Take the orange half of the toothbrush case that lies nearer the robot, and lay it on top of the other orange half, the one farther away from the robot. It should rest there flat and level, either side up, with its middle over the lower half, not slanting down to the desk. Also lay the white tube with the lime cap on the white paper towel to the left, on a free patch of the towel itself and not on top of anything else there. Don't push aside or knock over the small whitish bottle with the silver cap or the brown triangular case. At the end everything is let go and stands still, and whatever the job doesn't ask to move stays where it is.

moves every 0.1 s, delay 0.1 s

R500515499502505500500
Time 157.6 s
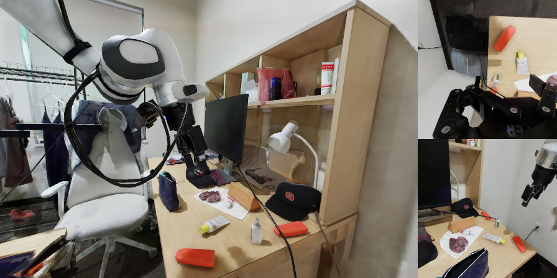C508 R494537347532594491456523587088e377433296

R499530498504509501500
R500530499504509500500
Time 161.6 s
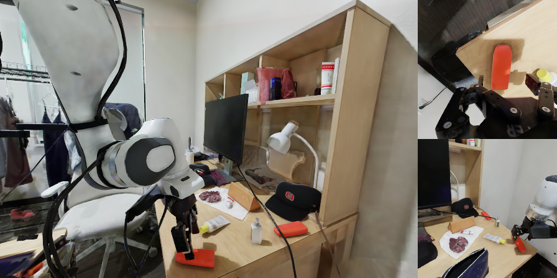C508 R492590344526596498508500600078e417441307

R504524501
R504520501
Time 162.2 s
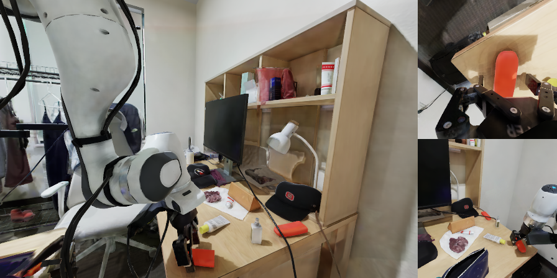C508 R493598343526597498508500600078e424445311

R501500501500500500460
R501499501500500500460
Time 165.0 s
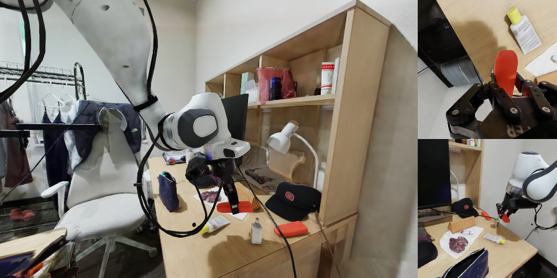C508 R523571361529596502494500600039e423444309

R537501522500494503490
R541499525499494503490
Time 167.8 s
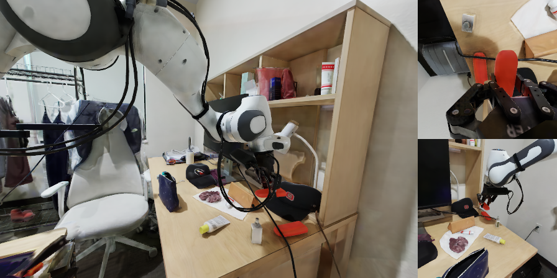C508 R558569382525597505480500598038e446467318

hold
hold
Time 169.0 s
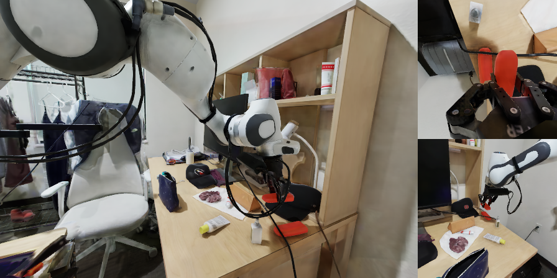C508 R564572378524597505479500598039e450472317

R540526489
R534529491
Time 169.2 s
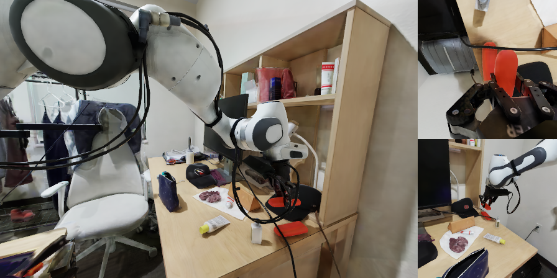C508 R571576375524597506478500598039e454479317

R528529494
R521522498
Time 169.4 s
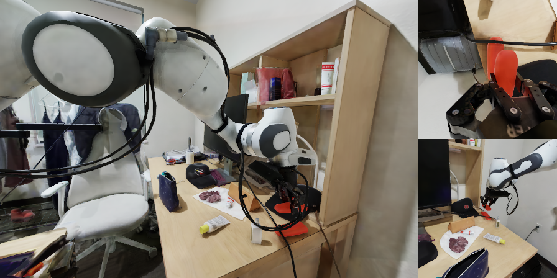C508 R574580373524597506478500598039e456484317

R515518500
R510515502
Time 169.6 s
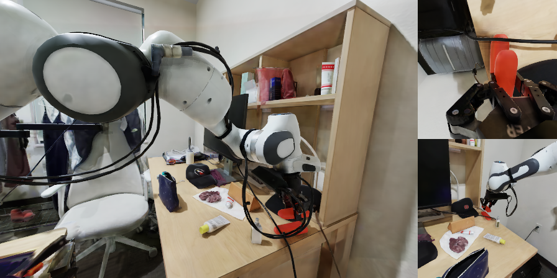C508 R576583373524597506478499598039e458487317

R506513502
R504511502
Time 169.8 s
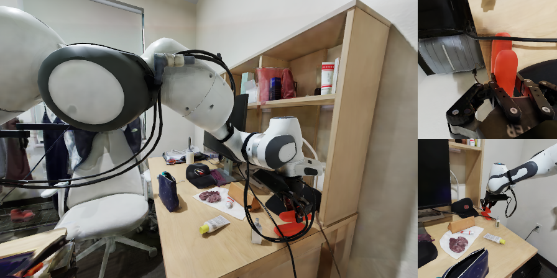C508 R577586373524597506478499598039e458489317

R504510503
R504509503
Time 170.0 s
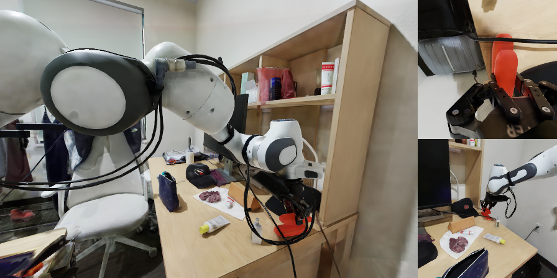C508 R577587372523597506478499598039e459490317

R504509503
R505510503
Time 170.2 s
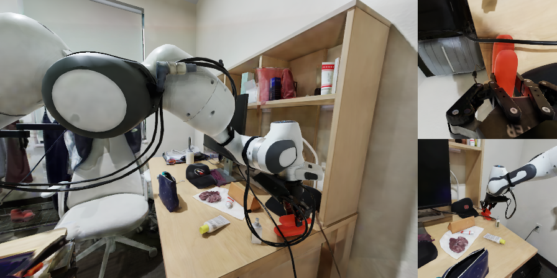C508 R577589372523597506478499598039e459491317

R505507503499499497490
R506504503499499497490
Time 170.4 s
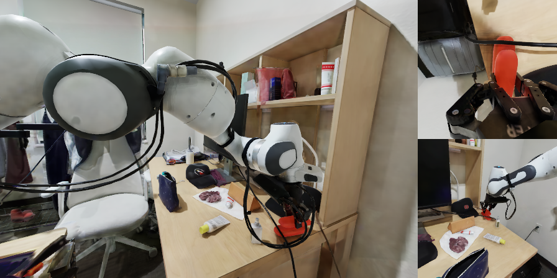C508 R576590372523597506478499598039e459492317

R506502503499499497490
R506500503499499497490
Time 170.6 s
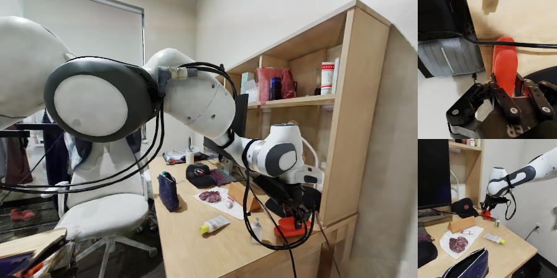C508 R576591372522597506478499598039e459492318

R506500503499499497490
R506500503499499497490
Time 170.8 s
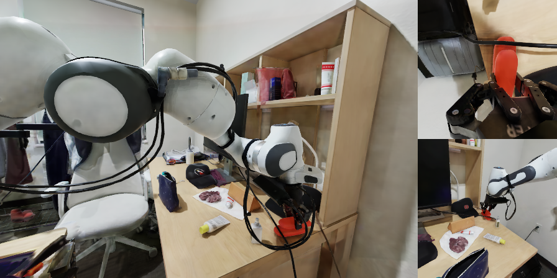C508 R577591372523597506478499597039e459493318

R505501503
R503501503
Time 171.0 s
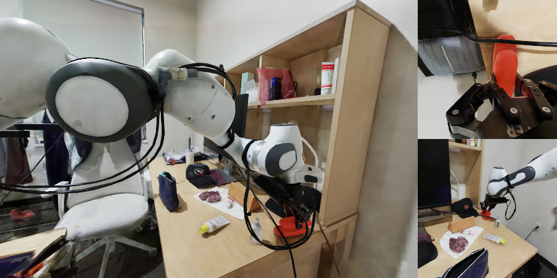C508 R578591373524597506477500597039e459493318

R502501502
hold
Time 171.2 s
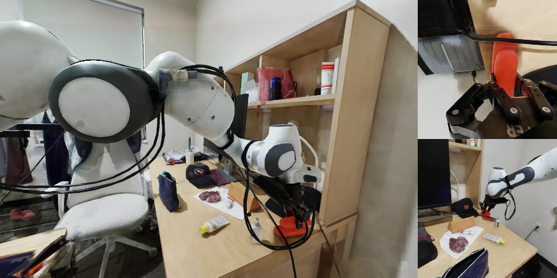C508 R578591373525597506477500597039e459493319

hold
hold
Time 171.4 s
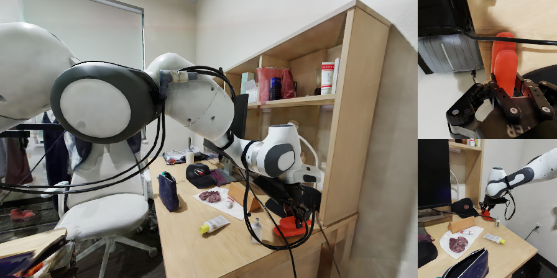C508 R578591373525597506477500597039e459493319

hold
hold
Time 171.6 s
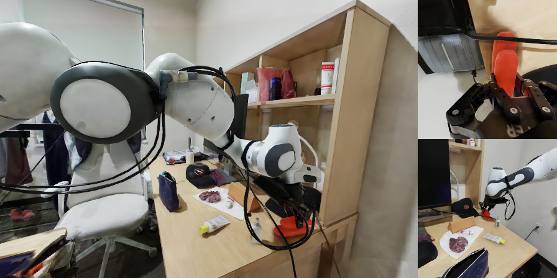C508 R578591373525597506477501597039e459494319

hold
R499502500
R499504500
R499505500
R499505500
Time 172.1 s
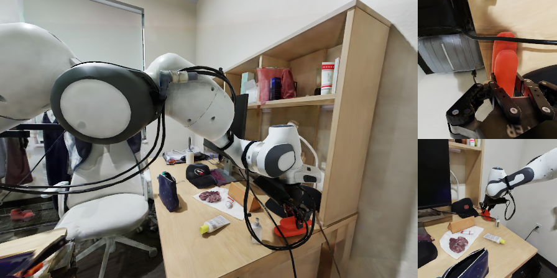C508 R578592373525597506477500597039e459494319

R500503500500501500520
R500501500500501500520
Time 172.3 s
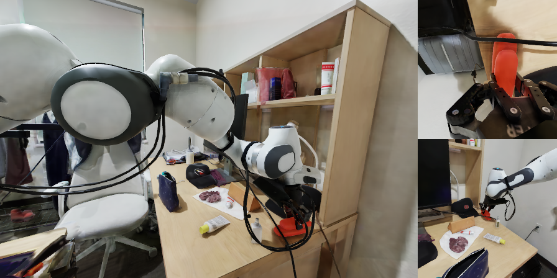C508 R578592373525597506477500597039e459494319

R500500500500501500520
R500500500500501500513
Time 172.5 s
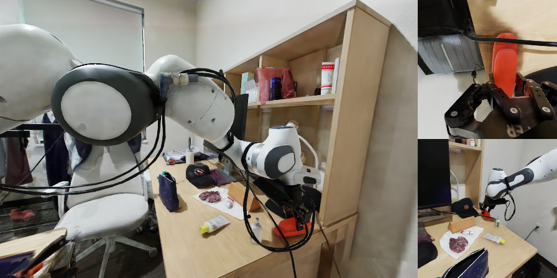C508 R578592373525597506477500597049e459494319

R500500500500501500505
hold
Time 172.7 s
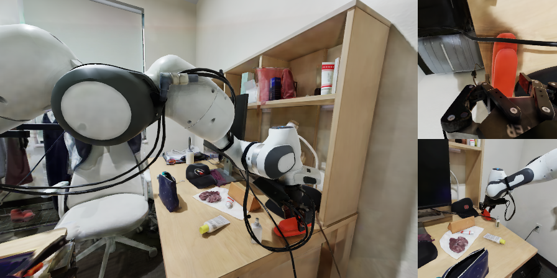C508 R578592373525597506477500597058e459494319

hold
hold
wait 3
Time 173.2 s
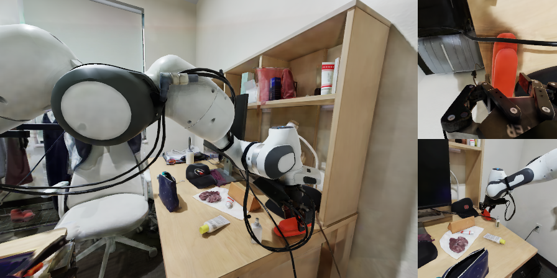C508 R578592373525597506477500597058e459494319

hold
R498487500
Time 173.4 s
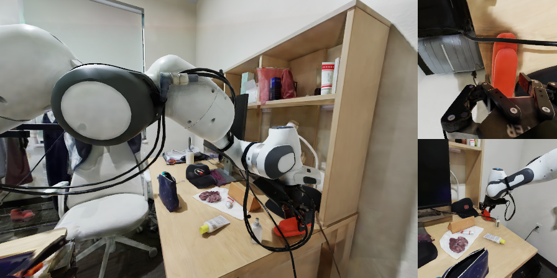C508 R578592373525597506477500597058e459494319

R496474500
R491454500
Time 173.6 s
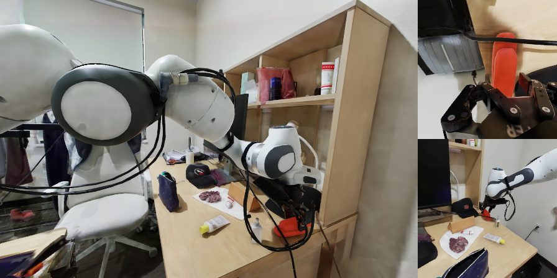C508 R578592373525597506478500597058e459494319

R484437499
R463436498498496504500
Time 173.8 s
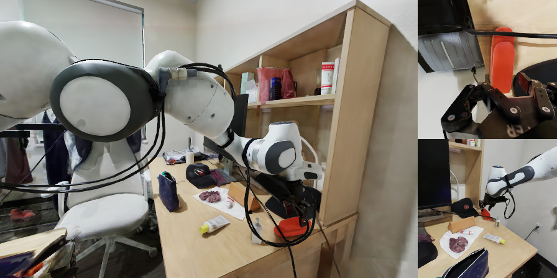C508 R580586374527596506478500597058e459492319

R442442497497492506500
R429462495496490508505
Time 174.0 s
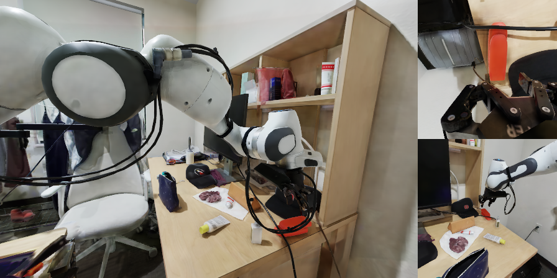C508 R578577375528596507477500597058e457486319

R424480492495488509505
R423493488495487509500
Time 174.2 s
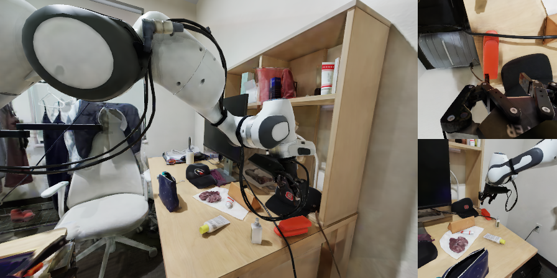C508 R570570377525597507473500596063e453476317

R425499488495486508500
R426500488496486507500
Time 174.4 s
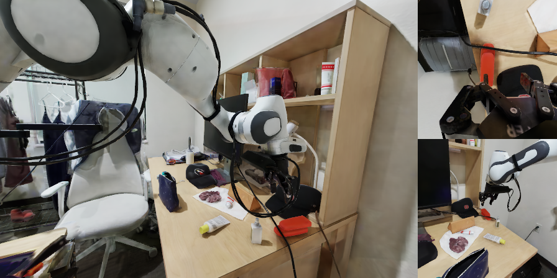C508 R563570377522597506470501595063e450472316

R429498490497486506500
R430497491497486506506
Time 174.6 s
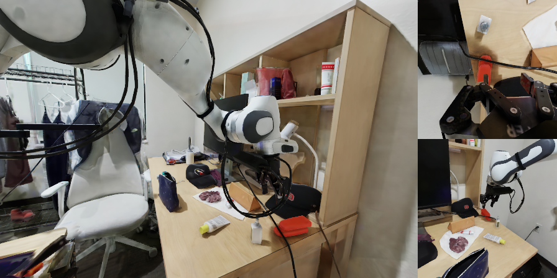C508 R555571377518598505465501594063e447467315

R430496491497486505506
R431496491497486505500
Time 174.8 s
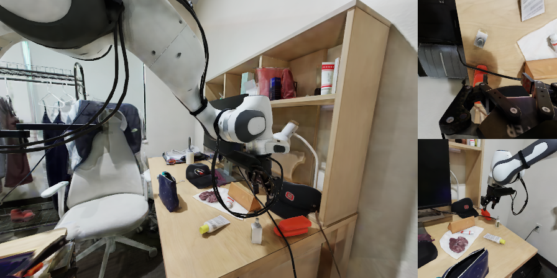C508 R548571377515599505461501592067e444463314

R432497491497486505500
R432499490497485505500
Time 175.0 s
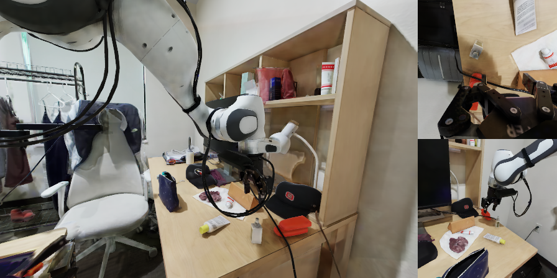C508 R540572378512599505456501590069e441459313

R434500490497485504500
R437508490497485504506
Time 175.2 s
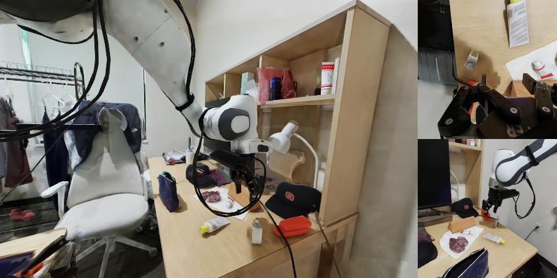C508 R531573378509600504450501587069e438456313

R440514490497485504506
R445518490497486504505
